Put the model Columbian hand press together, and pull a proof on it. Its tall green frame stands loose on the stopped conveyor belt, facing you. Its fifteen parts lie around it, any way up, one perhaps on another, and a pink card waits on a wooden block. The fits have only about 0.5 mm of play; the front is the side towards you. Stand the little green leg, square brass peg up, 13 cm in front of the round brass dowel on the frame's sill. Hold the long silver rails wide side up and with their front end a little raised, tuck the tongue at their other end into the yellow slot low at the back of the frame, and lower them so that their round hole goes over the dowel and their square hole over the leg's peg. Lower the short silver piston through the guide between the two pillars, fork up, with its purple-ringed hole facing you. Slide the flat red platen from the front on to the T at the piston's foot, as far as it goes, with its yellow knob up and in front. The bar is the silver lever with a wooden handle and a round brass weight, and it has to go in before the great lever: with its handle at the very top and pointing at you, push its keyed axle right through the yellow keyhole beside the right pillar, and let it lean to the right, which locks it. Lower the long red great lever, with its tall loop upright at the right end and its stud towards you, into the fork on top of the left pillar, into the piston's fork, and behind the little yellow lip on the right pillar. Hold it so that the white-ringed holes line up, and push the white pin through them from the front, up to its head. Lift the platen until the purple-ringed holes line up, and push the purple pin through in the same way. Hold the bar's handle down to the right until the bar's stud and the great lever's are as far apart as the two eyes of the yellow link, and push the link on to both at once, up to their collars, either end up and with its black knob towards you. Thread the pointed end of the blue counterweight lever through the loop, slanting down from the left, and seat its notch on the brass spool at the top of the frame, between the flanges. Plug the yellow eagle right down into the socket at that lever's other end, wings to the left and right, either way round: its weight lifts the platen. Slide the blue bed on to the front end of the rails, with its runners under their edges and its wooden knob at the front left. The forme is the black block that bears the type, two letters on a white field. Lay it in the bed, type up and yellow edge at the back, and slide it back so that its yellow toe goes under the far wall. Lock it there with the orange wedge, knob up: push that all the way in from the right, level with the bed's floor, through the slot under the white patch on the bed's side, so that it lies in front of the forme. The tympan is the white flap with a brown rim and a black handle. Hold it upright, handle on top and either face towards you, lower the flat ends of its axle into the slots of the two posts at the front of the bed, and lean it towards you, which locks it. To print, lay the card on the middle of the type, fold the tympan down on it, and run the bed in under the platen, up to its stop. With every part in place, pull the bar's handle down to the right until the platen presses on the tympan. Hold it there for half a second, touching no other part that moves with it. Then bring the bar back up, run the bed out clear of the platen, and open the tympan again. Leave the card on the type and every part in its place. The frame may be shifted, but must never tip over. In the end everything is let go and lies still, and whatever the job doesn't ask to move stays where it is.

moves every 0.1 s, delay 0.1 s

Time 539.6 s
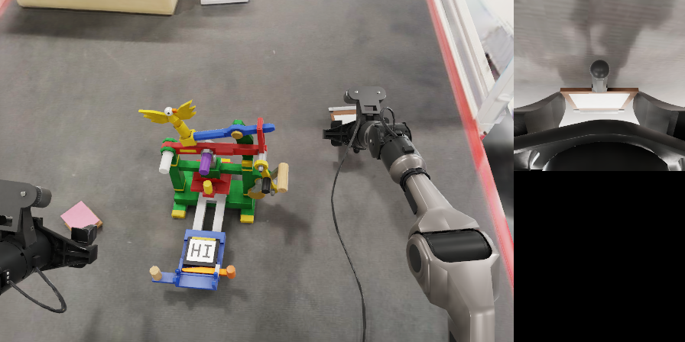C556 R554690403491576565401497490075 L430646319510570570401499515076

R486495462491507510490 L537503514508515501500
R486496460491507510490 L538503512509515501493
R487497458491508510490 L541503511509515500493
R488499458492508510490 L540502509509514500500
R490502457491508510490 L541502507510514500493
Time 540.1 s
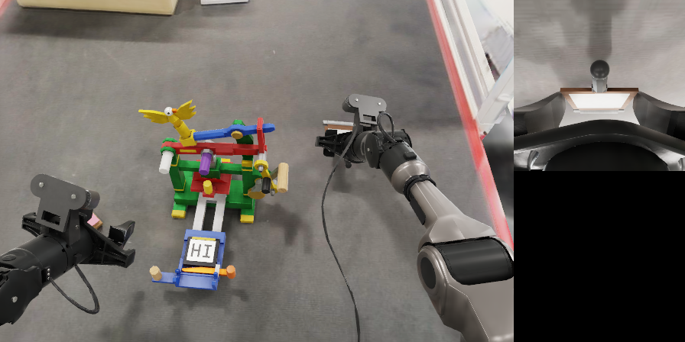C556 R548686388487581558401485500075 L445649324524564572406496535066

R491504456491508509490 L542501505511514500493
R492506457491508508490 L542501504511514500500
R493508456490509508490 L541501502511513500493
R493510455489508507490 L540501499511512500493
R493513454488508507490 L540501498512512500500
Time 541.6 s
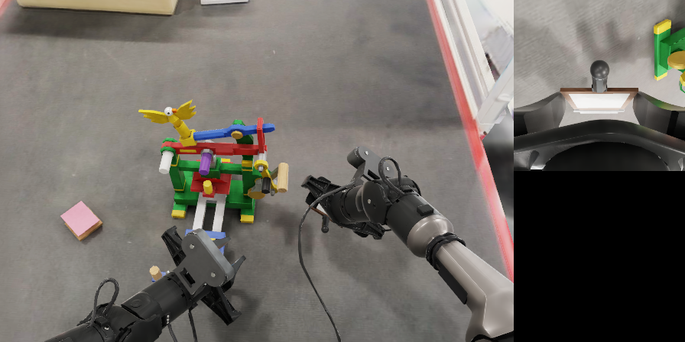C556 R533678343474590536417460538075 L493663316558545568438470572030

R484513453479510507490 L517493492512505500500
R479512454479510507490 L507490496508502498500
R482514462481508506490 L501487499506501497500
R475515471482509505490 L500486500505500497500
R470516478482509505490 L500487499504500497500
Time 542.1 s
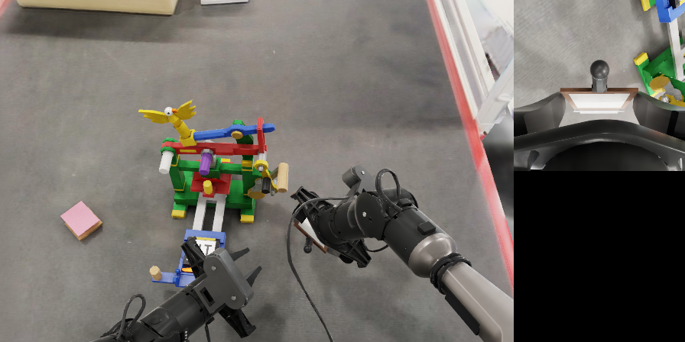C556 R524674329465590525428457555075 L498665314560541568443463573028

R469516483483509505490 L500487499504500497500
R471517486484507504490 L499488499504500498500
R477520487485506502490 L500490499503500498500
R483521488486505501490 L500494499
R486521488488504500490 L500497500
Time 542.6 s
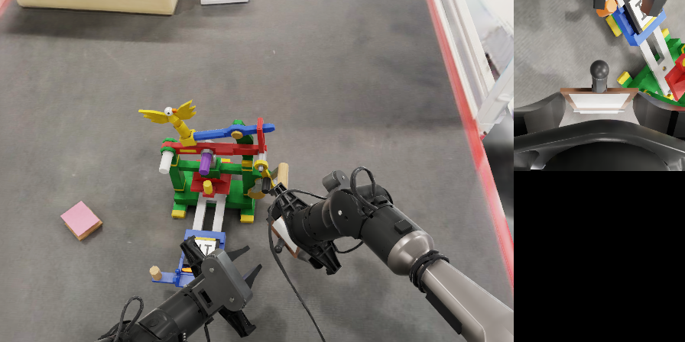C556 R512671328459588522438455564075 L498662314561538570442461572028

R489521489488503499490
R491521490489503499490
R493522490489502499490
R493522490489502498490
R493522491489502498490
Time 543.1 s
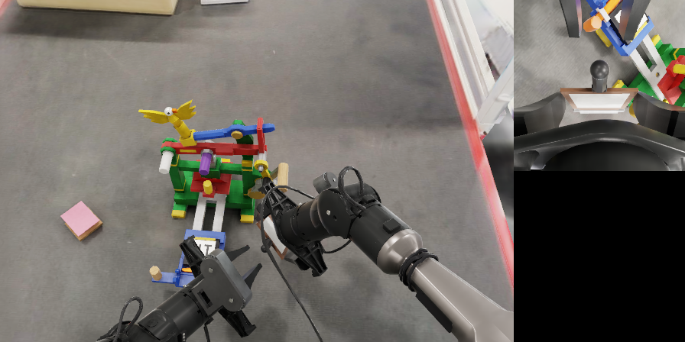C556 R507670327456587521442455568075 L498662314561537570442461572028

R494522491489502498490
R498523491490501498490
R500523491490501497490
R501523491491500497490
R502524491491500496490
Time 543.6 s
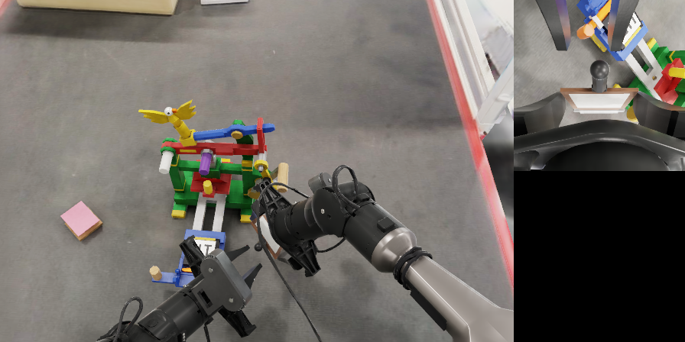C556 R505670327455587521444455569075 L498662314561537570442461572028

R502524491491500496490
R502524491491500496490
R502519492492500497490
R502512494495500498490
R501506496497500499490
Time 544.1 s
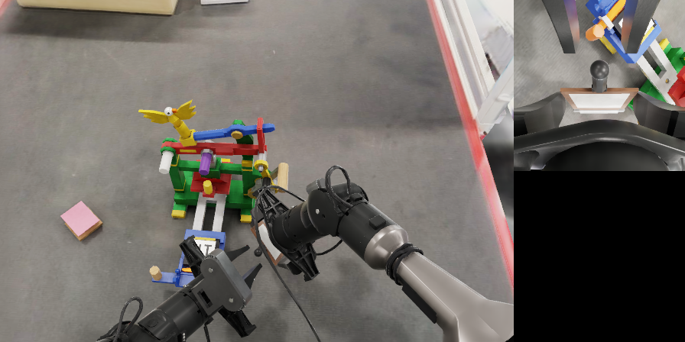C556 R505674325458589516443460572075 L498662314561537570442461572028

R501503498
R501502498
R501502499
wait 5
R501495503502500501490
R501491506504500502490
R501491505503500501490
R501492505503500501490
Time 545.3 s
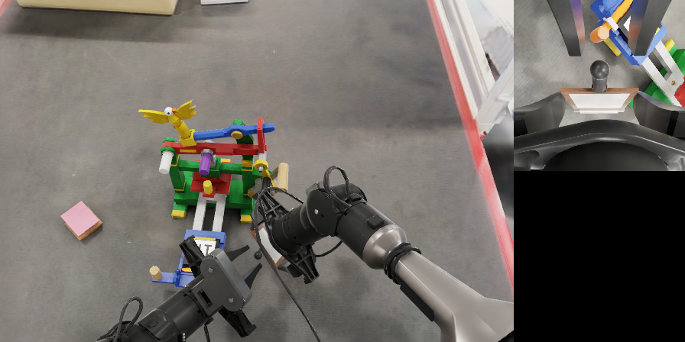C556 R505676325458590514443462573075 L498662314561537570442461572028

R501492505503500501490
R501492505503500501490
R501492505503500501490
R501492505503500501490
R501492504503500501490
R500493504
R499495503
R500498502
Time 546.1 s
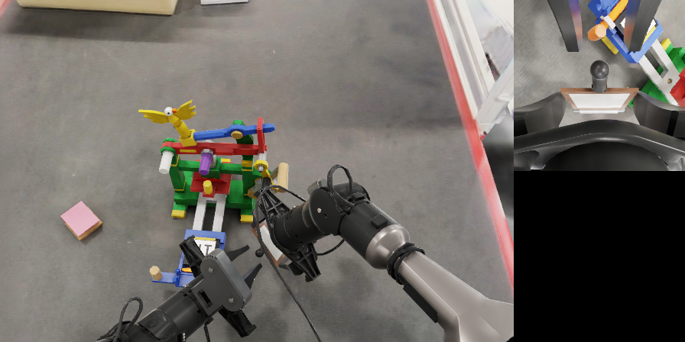C556 R506674325457589515443460572075 L498662314561537570442461572028

hold
hold
hold
hold
hold
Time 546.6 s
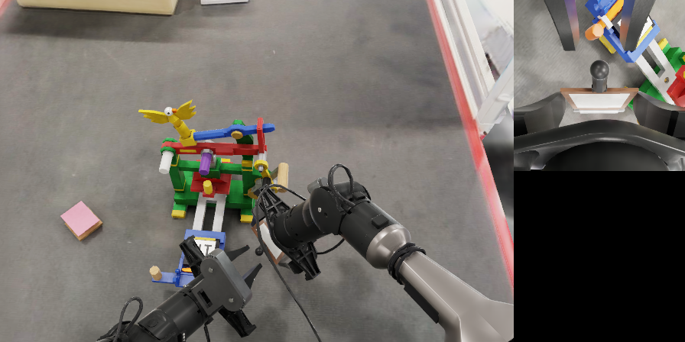C556 R505673326457589516443459572075 L498662314561537570442461572028

hold
L502502507
L503503513500499501500
L503503512
L505506511
L506508510
L506508509
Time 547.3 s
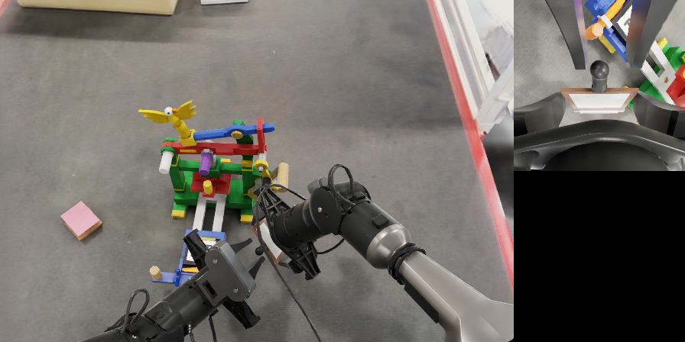C556 R505673326457589516443459572075 L500663317560537570441462571028

L505505509
L506503507
L507503506
L507503505
L506502504501501500500
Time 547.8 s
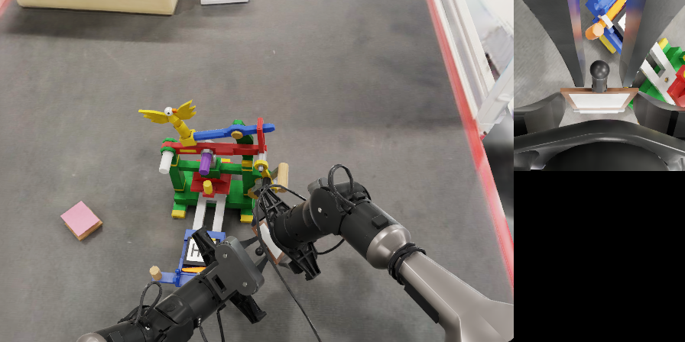C556 R506674326457589516443460572075 L502666319560539570442462572028

L504500503
L503498502
L502498501
L502498501
L502498501
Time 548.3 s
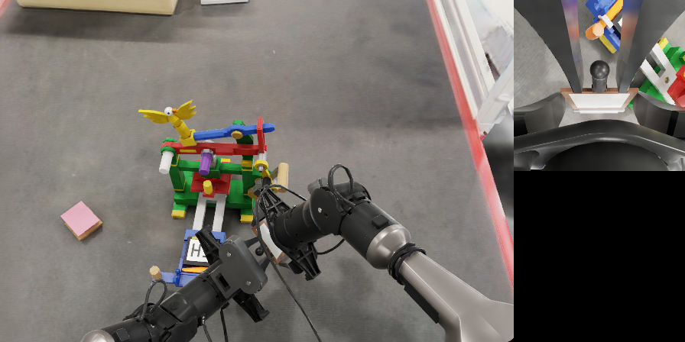C556 R506674326457589516443460572075 L503666320560539569442462572028

L501498501
L501498501
hold
L500499500500500499472
L500500500500500500472
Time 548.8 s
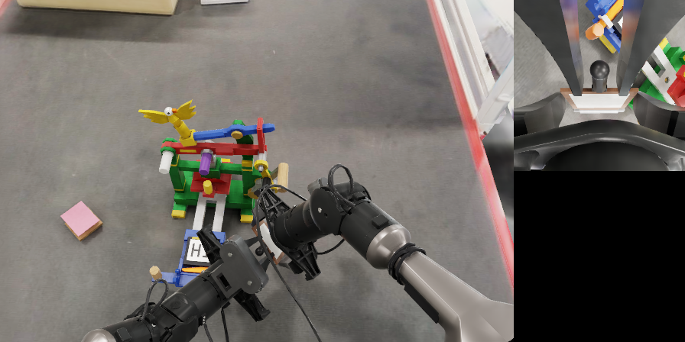C556 R506674326457589516443460572075 L504666320561538569442461572020

L500500500500500500487
L499500500500500500490
L499500500500500500490
L499500500500500500490
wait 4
R499500500500500500514
R499500500500500500512
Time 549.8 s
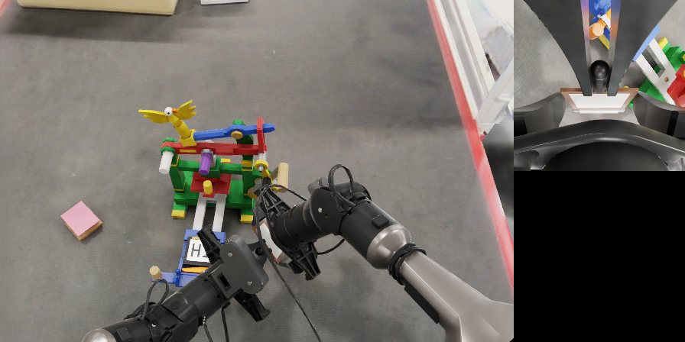C556 R506674326457589516443459572076 L504666320561538569442461572011

R500500500500500500510
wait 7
R503492499
R506485499501500500500
R511476497502500499500 L504493500497500498490
R515470496 L508487499494501496490
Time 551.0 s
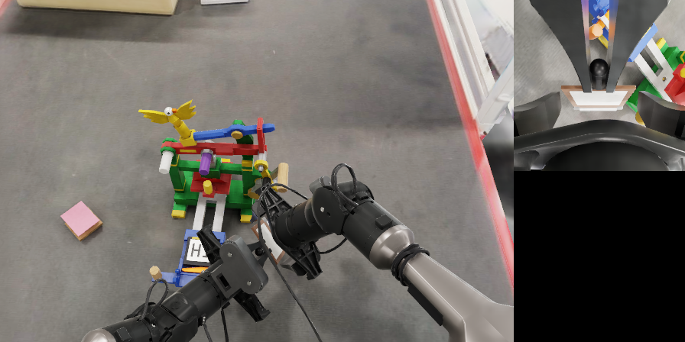C556 R506671326457589517443459571085 L504666320561539569442462572011

R526474497504497497500 L513480500487501493490
R535480499507494494500 L515475501481501491490
R541484504512492492500 L510475502479499493490
R543488507514491491500 L502477503479496496490
R533492507511492493500 L498483503484495499490
